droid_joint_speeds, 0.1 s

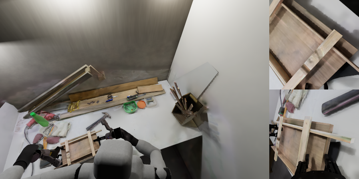R joints 32 6 -63 -90 98 46 -32, 277 244 79, -4 78 -62, 50 -52 -69, 40. L joints -41 119 91 -101 16 -40 -14, 166 515 77, 25 -28 -93, -88 33 -34, 40. Camera -47 -69 1232, 62 0 -79, 3 -100 3

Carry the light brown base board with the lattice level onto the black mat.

[0.00, -0.09, -0.11, 0.24, -0.22, -0.09, 0.25, 0.48, 0.02, -0.18, 0.12, 0.20, 0.09, 0.02, 0.14, 0.47]
